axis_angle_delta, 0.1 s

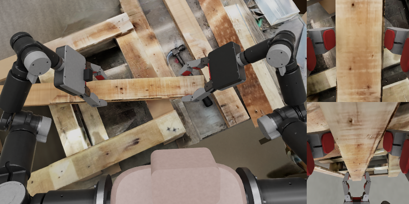R 436 -86 163, -2 65 -76, -100 0 2, 82. L 436 242 160, 0 -35 -94, -100 3 -1, 83. Camera 34 49 1213, 31 -1 -95, -5 -100 -1

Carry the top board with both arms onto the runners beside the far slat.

right position: 0.2 1.4 0.0; rotation: 0.07 0.62 -0.78 0.1; gripper: 3.2
left position: 0.3 1.4 0.0; rotation: 0.99 0.01 0.12 0.5; gripper: 3.4
